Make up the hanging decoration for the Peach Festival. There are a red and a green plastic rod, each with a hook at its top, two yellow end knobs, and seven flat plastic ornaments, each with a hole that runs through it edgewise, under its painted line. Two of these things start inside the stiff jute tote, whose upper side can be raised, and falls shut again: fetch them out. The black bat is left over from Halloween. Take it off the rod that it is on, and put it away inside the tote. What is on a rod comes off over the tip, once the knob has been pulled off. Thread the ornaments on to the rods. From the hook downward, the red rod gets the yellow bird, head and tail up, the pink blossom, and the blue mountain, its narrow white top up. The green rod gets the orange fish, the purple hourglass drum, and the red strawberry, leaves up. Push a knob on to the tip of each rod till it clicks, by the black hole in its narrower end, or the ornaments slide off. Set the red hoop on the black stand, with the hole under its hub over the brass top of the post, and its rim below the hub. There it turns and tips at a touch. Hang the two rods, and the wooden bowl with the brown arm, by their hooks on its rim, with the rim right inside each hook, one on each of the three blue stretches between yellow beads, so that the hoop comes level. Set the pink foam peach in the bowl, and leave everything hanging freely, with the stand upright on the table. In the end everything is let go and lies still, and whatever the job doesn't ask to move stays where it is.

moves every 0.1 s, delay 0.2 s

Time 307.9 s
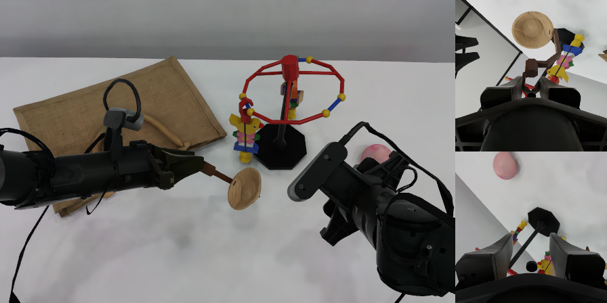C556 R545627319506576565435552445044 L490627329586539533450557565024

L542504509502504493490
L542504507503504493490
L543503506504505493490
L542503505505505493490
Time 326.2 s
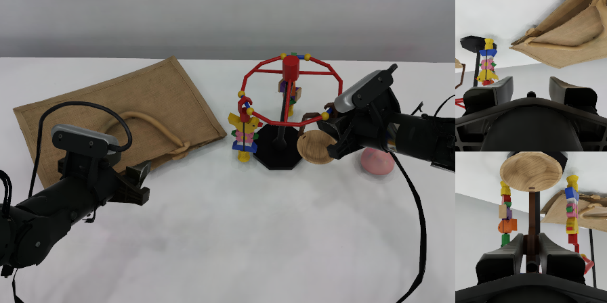C556 R542633354445556562424498435018 L462631333535557574409501542049

hold
hold
hold
hold
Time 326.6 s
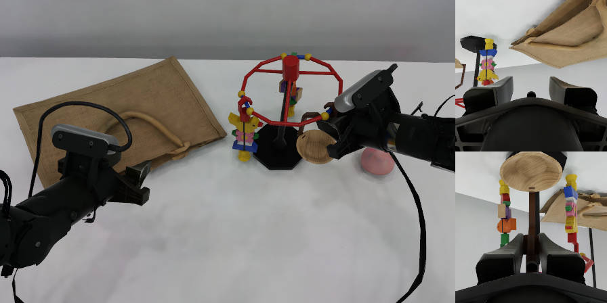C556 R542633354445556562424498435018 L462631333535557574409501542049

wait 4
R500503500499499499490
R501506500499498499490
R500507501498497499490
R500507502499496498490
R502503503500498499517
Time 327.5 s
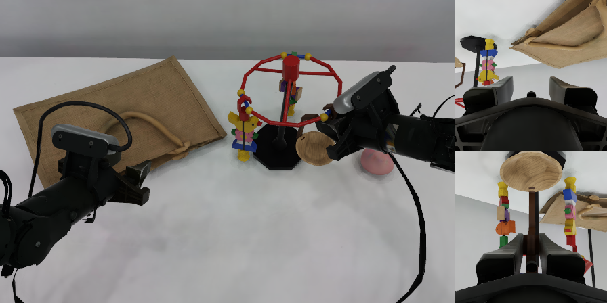C556 R542635353444556561425497434018 L462631333535557574409501542049

R503501503500499499517
R503500503500500499513
R503499503
R503499503
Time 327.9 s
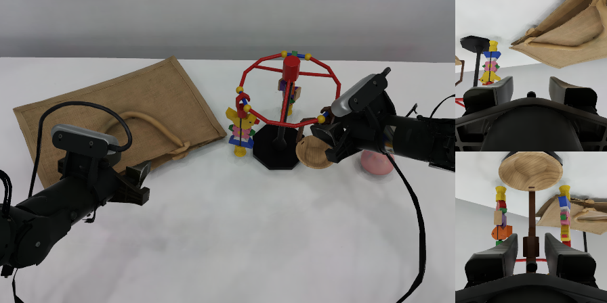C556 R541636353442557558427497431032 L462631333535557574409501542049

R503499503
R503500502
R508495496
R512491490
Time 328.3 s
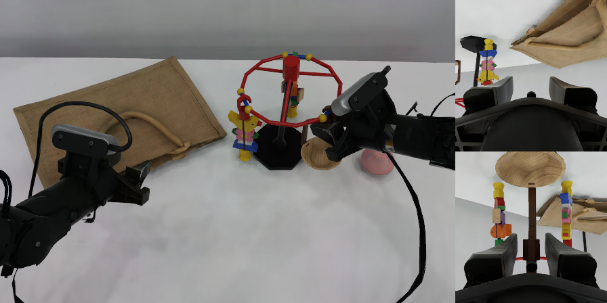C556 R541636354442557558428497431032 L462631333535557574409501542049

R515486485
R515484481
R517490481500500501540
R520495482500500501540
